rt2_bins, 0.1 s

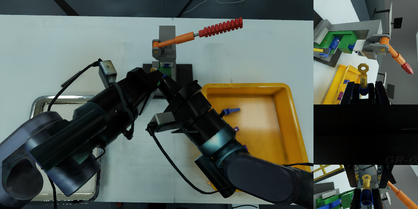R 308 -8 222, 77 64 -3, 30 -31 90, 15. L 311 20 233, 69 -59 -42, 29 -31 91, 31. Camera 139 14 612, 29 0 -96, 1 -100 1

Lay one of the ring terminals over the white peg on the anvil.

0 128 128 128 128 128 128 255 127 129 129 128 128 128 87
